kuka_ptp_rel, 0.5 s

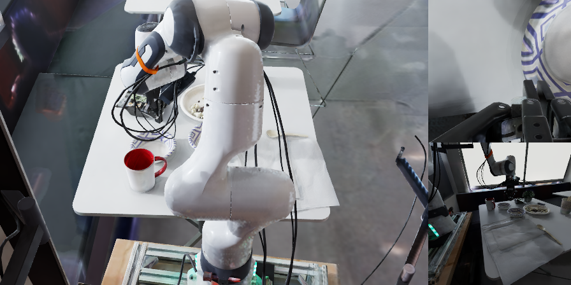R joints 6 26 22 -121 -19 145 -23, 513 276 85, 2 0 -100, -91 41 -2, 7. Camera -565 -30 1063, 71 8 -70, 13 -99 1

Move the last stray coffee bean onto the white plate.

PTP_REL {A1 -2.18, A2 4.93, A3 -1.70, A4 8.69, A5 0.21, A6 -3.65, A7 -5.48}
GRIP(0.0)
